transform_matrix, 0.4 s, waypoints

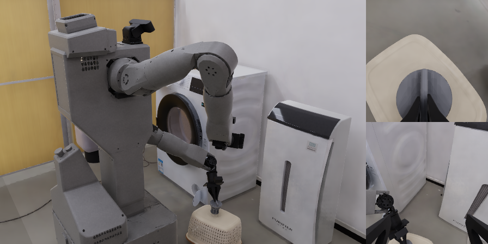R 406 -365 664, 82 46 -34, 49 -87 0, 85. L 431 -237 258, -33 -62 -71, -91 40 8, 8. Camera -671 -1415 1294, 56 75 -34, 80 -60 0
right matrix: 0.300 0.489 0.819 0.406 0.171 -0.872 0.459 -0.365 0.939 0.003 -0.345 0.664; gripper: 0.085
left matrix: -0.236 -0.914 -0.331 0.431 -0.672 0.400 -0.623 -0.237 0.702 0.076 -0.708 0.258; gripper: 0.008

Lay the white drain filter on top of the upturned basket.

right matrix: 0.300 0.489 0.819 0.406 0.171 -0.873 0.458 -0.365 0.938 0.003 -0.345 0.664
left matrix: -0.187 -0.936 -0.298 0.440 -0.657 0.345 -0.671 -0.242 0.731 0.070 -0.679 0.251; gripper: 0.001
